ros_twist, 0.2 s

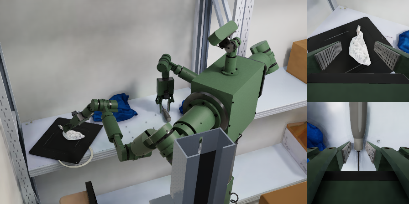R 487 -263 22, 0 1 -100, 65 76 1, 39. L 755 225 76, 66 -8 -74, -12 -99 0, 83. Camera -507 1203 1290, 49 -67 -56, -81 -59 0

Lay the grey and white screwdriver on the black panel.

right_twist: {linear: {x: -0.001, y: 0.000, z: 0.000}, angular: {x: 0.01, y: 0.00, z: -0.02}}
right_gripper: {position: 0.040}
left_twist: {linear: {x: -0.022, y: 0.002, z: 0.044}, angular: {x: 0.00, y: 0.00, z: 0.00}}
left_gripper: {position: 0.085}
